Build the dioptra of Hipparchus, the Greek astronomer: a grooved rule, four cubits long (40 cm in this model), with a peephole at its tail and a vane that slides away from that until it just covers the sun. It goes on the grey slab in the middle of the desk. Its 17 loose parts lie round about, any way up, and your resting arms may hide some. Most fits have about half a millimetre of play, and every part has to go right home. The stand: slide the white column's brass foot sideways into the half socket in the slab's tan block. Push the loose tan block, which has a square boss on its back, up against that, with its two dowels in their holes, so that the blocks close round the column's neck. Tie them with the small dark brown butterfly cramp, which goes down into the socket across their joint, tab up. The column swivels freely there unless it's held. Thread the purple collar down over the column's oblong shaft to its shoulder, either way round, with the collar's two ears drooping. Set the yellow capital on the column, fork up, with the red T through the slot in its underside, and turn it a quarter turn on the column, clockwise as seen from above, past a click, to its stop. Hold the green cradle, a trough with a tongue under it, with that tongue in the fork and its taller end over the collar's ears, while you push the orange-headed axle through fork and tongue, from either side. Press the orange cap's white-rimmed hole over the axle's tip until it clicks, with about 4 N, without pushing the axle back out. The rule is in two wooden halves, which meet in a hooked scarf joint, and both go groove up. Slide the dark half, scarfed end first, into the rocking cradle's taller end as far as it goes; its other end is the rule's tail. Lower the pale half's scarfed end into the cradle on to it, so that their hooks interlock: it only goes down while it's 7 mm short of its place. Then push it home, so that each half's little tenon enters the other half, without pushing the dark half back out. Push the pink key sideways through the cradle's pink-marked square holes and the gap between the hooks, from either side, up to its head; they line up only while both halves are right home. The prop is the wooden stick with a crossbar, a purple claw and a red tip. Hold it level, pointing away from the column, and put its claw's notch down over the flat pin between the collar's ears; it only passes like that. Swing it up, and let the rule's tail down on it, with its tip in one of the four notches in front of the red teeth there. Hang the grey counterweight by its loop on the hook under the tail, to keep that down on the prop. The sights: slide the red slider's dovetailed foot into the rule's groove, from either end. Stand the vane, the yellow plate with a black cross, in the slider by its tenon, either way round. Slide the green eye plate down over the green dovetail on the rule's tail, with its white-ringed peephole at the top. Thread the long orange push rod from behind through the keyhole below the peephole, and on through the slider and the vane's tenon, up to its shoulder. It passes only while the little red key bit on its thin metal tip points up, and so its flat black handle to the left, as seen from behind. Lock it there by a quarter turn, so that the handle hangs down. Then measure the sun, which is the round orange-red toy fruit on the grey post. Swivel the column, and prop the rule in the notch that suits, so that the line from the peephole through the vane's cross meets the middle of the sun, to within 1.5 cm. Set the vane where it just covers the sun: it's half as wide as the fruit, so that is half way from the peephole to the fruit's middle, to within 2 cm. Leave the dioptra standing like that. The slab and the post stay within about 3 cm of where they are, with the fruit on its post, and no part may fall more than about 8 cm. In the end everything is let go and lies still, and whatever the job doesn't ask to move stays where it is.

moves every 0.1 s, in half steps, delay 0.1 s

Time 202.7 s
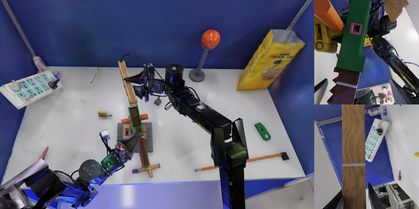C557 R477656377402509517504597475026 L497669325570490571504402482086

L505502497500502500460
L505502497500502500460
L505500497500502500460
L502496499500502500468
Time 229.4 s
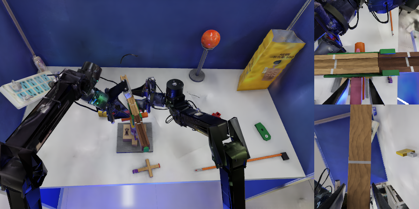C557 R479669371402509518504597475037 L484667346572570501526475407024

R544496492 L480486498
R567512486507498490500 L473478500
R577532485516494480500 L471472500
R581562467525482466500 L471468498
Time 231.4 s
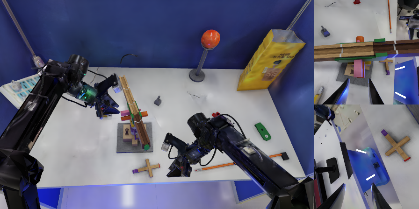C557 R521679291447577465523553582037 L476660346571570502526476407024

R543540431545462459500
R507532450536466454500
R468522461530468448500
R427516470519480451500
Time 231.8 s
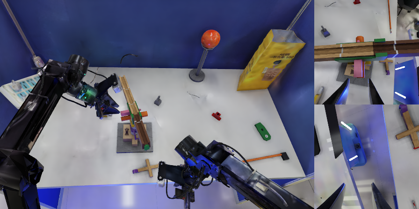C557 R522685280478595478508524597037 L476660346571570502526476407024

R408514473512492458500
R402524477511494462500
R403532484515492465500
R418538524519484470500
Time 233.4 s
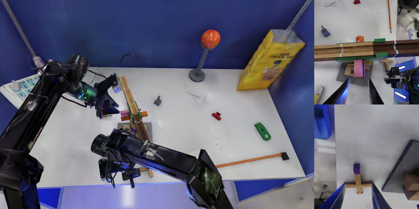C557 R491701305520598504474501597037 L476660346571570502526476407024

R505504497
R504502499
hold
hold
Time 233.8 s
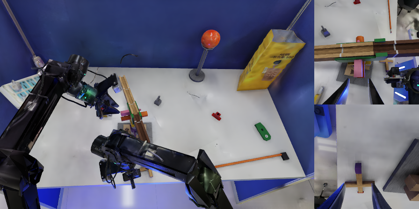C557 R491701305522598504474502597037 L476660346571570502526476407024

hold
R504520501
R508538502
R507544506
R502540507
R500532506
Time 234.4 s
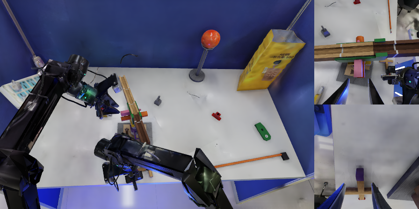C557 R494708305523597503474503596037 L476660346571570502526476407024

R498526506
R498512506
R498504506
R497500503502502501469
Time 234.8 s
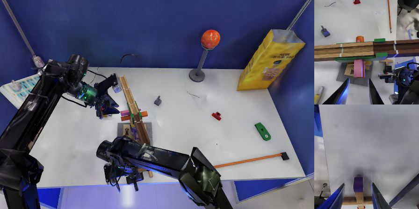C557 R494712305523597504474503596037 L476660346571570502526476407024

R497500503502502501469
R497500503501502502482
R497498503501502502494
R498498501501502502494
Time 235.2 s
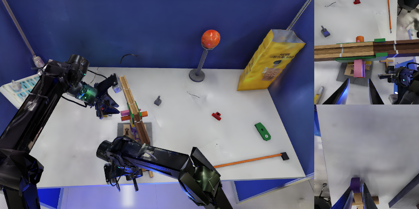C557 R494712305523597504474502596012 L476660346571570502526476407024

R498498501501502502494
R498468501
R498436501
R502444499
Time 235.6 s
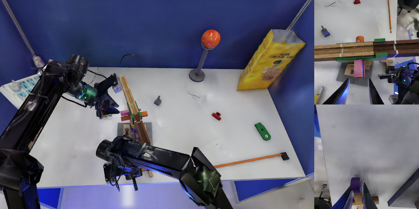C557 R493707306521598505475501597012 L476660346571570502526476407024

R506474495
R506496493
R503498497
R503498497
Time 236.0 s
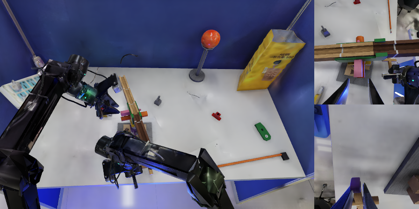C557 R493704306521598505475501597012 L476660346571570502526476407024

R501500496
hold
hold
hold
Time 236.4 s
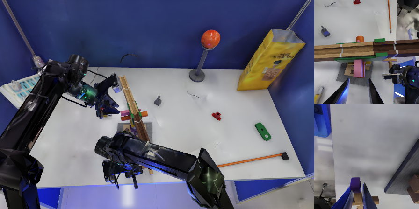C557 R493704306522598505475501597012 L476660346571570502526476407024

hold
R504486457507520504490
R506472416514540508490
R521460400516556515490
R539460409515566519490
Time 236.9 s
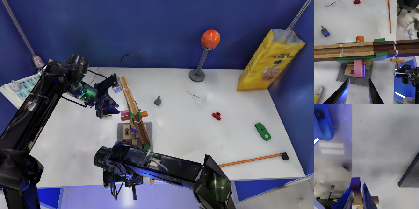C557 R496700292520598507492495600012 L476660346571570502526476407024

R568462439504568520490 L490490457519508506500
R585464460494564521490 L481480417540516512500
R597470476484556525490 L471480402558520517500
R603474484478550525490 L470494405561520518500
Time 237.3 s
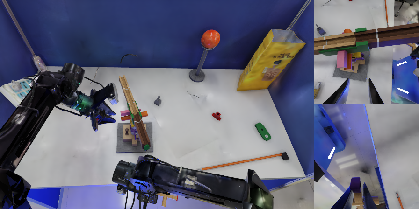C557 R512692283510600499532498595012 L473657332569572508519493402024

R587484486476550531490 L474530413559520526500
R575494485477552535490 L480546419559522528500
R539500503480554540490 L505562433559526532500
R508500523484556539490 L524570447558526536500
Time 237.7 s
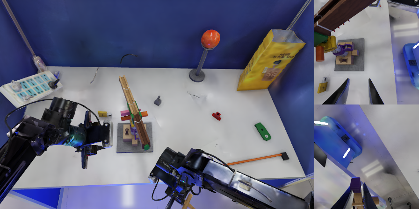C557 R527690282487598485561520577012 L470666313559577523501528404024

R474500553491558539490 L551568463556526537500
R460496572493560538490 L564562473554522537500
R453492597495562538490 L577544471558518530500
R453490609493562538490 L582528464560516522500
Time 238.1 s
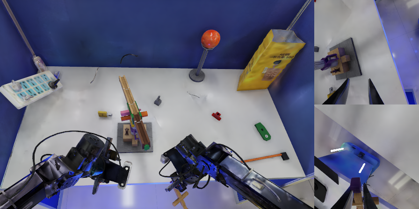C557 R522690294461592490579539547012 L482680302547580537472553420024

R461486618495558538490 L589512466561514512500
R470482623497556539490 L597502468561514506500
R481484580500534527490 L604494502552512499500
R485488535502514515490 L610488530545512497500
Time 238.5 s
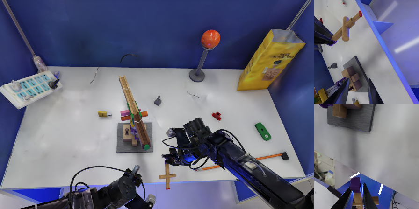C557 R518688314443582503582555517012 L500684293549569553456572447024

R489492507502502507490 L571480536528504496500
R494494507 L531476522516500494500
R494494507 L504482514507496496500
R494494507 L501488511507496496500
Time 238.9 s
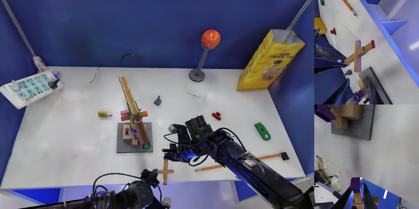C557 R518688315442582504581557516012 L509683297551563558454577456024

R494496505 L502488509506496495500
R497496503 L502488509505494497500
L500492506
L501494504
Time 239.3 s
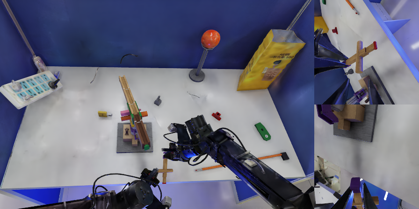C557 R517687315441581504580557517012 L509682298551561560456579457024

hold
hold
hold
L510510509
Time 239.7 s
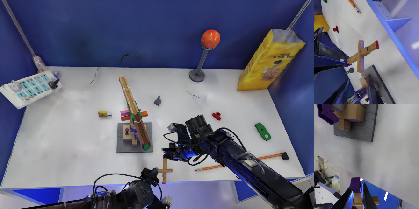C557 R517687315441581504580557517012 L509682298551561561456579457024

L518518516
L518518516499502498500
L517514513
L516512511
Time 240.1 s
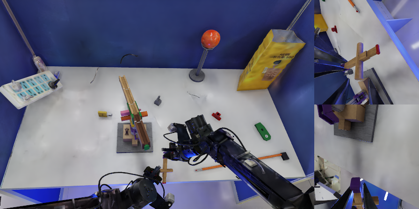C557 R517687315441581504580557517012 L512685301551561561457579456024

L514512508
L512508508
L509506505
L508506507
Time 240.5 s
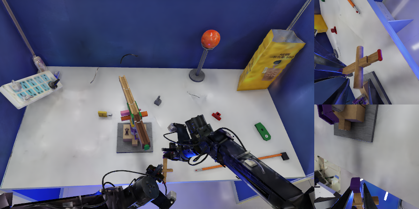C557 R517687315441581504580557517012 L513687302551561561457579456024

L510508507
L508508507
L505504504
L504500501
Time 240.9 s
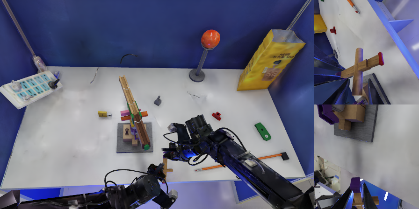C557 R517687315441581505580557517012 L514689303551561561457579456024

L504500499501502498481
L502500499500502500481
L501502498500502500491
L501502498500502500494
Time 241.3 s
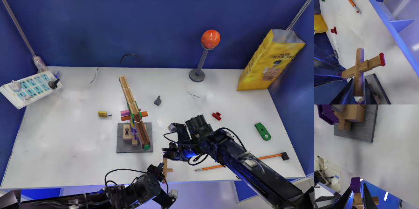C557 R517687315441581505580557517012 L515688304551560561458580457012

L501502498500502500494
L501502498500502500494
hold
hold
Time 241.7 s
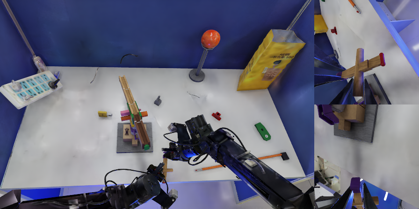C557 R517687315441581505580557517012 L515688304552560561458580457012

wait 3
R501500498
R501500498500500500514
R501500498500500500512
R501500498500500500509
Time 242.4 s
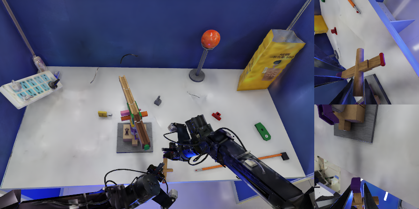C557 R517687315441580505580558517022 L515689303553561560457579457012

R502504499
R502504499 L499498504
hold
hold
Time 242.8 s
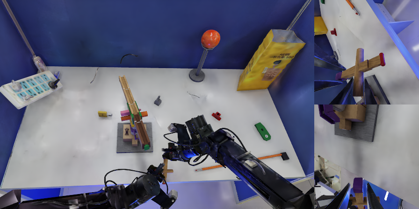C557 R517687315441580504580558517022 L515689303552561560457579457012

hold
R514484502
R525468499
R526458512509488505500
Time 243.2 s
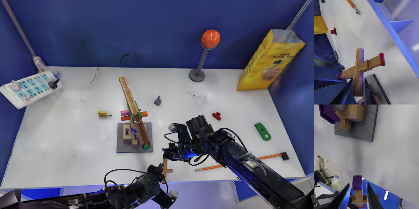C557 R519684315441581506580557517022 L515689304552561560457580457012

R518462522518476510500
R501484540533462514500 L466498494493494489490
R485504552543454517500 L433496488486488477490
R477514558551448519500 L416486502476484460490
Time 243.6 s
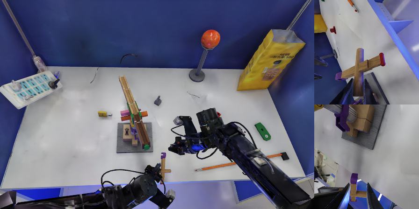C557 R521681322435575508571558541022 L508689303552560560462580453012

R475514557554448522500 L420476518474482448490
R474516546553448524500 L428468531473482442490
R472518540553446524500 L436468533474484440490
R471520529553446526500 L460474542479488446490
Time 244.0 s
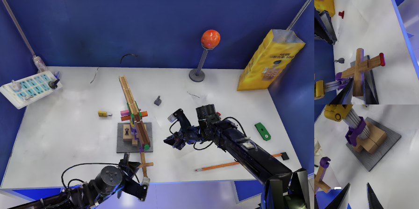C557 R516686330423563507545547576022 L492685309562551560496578438012

R472522523552446528500 L483482549485492452490
R474520517553450532500 L506490558490496462490
R477520514553452532500 L519496564493498469490
R480520511556456535500 L522506552496500478490
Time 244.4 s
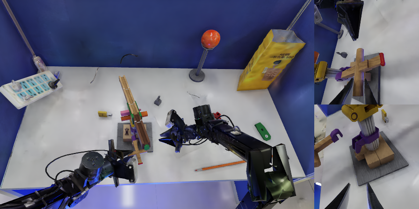C557 R512691334413548498512525596022 L490686320568542560518571431012

R485522508558458536500 L520516537499502483490
R493508504538474526500 L512510516501502490490
R496496499519488514500 L507496504502502492490
R498490499506496508500 L505494497
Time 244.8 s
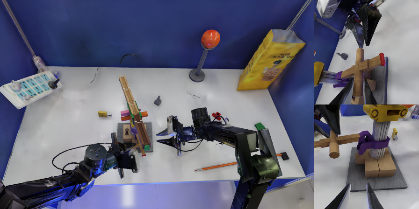C557 R511695335407537494494502600022 L492688325570537561522570432012

R499492498 L503498497
R499494496 L503498497
R499494498 L503498497
R501496498 L503500497
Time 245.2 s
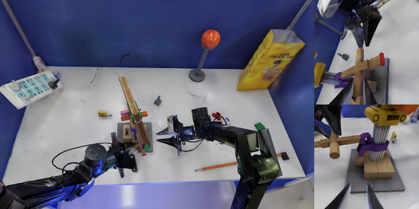C557 R511695335407535493493501600022 L492687325571537560523569432012

hold
hold
hold
hold
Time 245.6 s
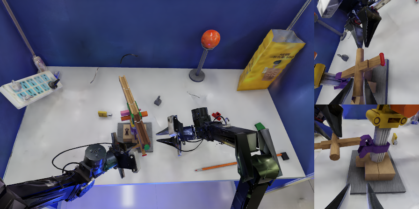C557 R511694334406534493493501600022 L492687325571536560523569431012

L498500499
L497498497501502498490
L497498497
L500496500
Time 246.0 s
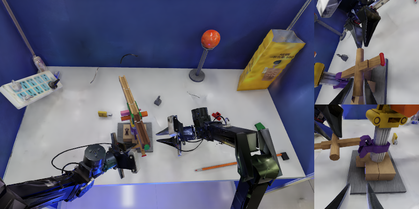C557 R511694334406534493493501600022 L492688324572536559522569431012

L500494500
L499496502
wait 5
L499496502
L500504500
L500514500
L500514500
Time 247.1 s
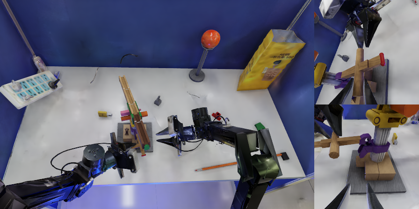C557 R511694334406534493493501600022 L492688325572535560523569432012

L501516498
L501516498
L499518498
L499518498
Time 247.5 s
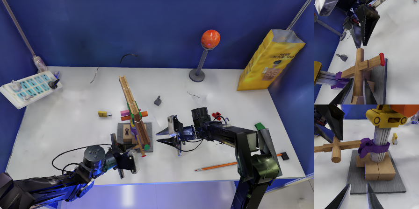C557 R511694334406534493493501600022 L492690325572535560523569432012

L499522498497500503490
L497524497494498505490
L495522496494498505490
L495522496494498505490
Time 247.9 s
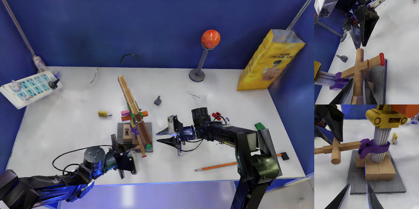C557 R511694334406534493493501600022 L492690325573533560523570432012

L495522496493498504490
L495522496493498504490
L495522496492498506490
L495520496493498504490
L495520496493498504490
L494520498493498504490
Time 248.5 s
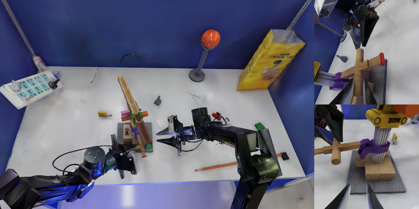C557 R511694334406534493493501600022 L492690325573533559523570432012

L494518498494498505490
L494516498494498505490
L494512498495498503490
hold
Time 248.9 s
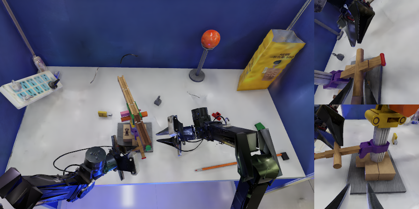C557 R511694334406534493493501600022 L492693324573537558522568430013

L498498501
hold
hold
hold
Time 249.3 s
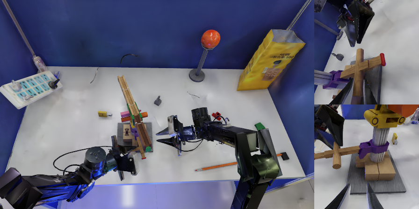C557 R511694334406534493493501600022 L492693324573537558522568430013

hold
hold
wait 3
R503514538498512491509 L499486502479500494490
R506528577497524482509 L501476502458500486490
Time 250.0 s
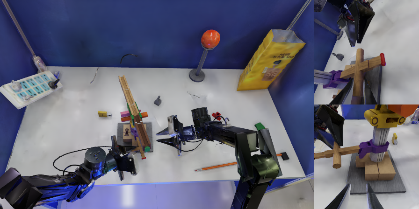C557 R510695336407535493494502600026 L492692324573538557523565428013

R513536604498536479514 L501472502445500482490
R518534608498540479510 L501472502441500481490
R522528611499542483514 L501472504439500480490
R523524613498544485510 L502472509439498480490
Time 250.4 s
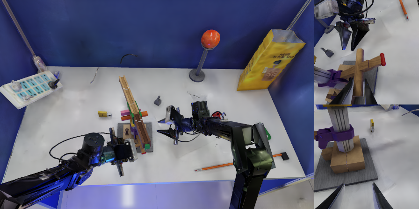C557 R513701355412546512516503599044 L492687325577547543530533410013

R527518614499546489508 L501474511439496480490
R529512613500548492500 L500476513438496477490
R533504614503550497500 L499478516438496477490
R535500615504552499500 L498478520440494478490
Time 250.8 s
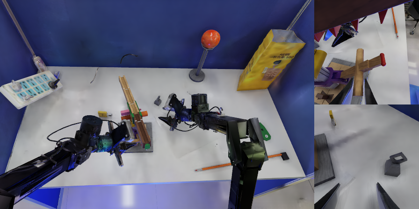C557 R517705375421551535542503591051 L491682328583550526535491407013

R525496576504536501500 L498482522440492476490
R515494536502518501500 L497484524440492476490
R504494514502508501500 L498490514463496485490
R503494509502506499500 L501496504485498494490
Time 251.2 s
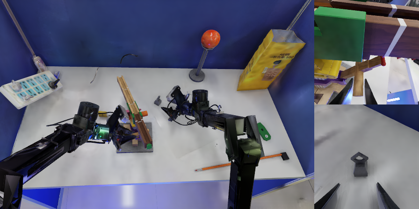C557 R520705383426550545554503584051 L491679331588545514536455418013

R503496509504504499500
R502496509
R500496506
hold
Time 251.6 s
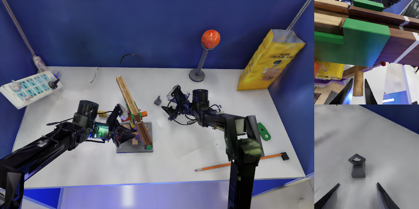C557 R520704384427550547555502583051 L491679331588545514536454419013

hold
hold
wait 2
R487510509
R472520517499498498500
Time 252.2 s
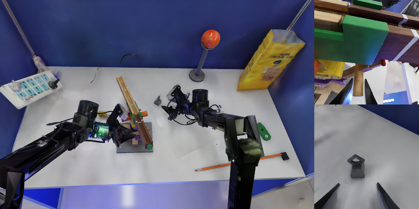C557 R520705385427550548555501583051 L491679331588545514536454419013

R465522521
R467520519
R478516517
R483514514
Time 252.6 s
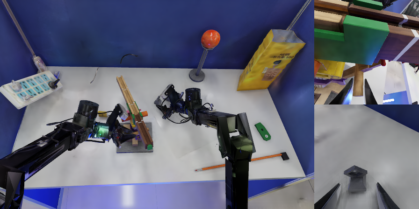C557 R513709388427551546554501584051 L491679331588545514536454419013

R491504508
R497502503
R501498502500500500464
R501498502500500500464
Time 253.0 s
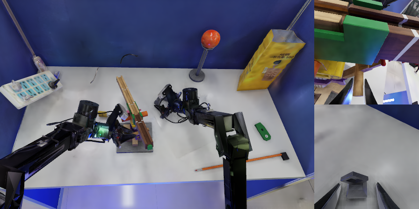C557 R512710389427551546554501584038 L491679331588545514536454419013

R501498502500500500477
R500500500500500500490
R502500501500500500490
R502500501500500500490
R500468500
R500434500
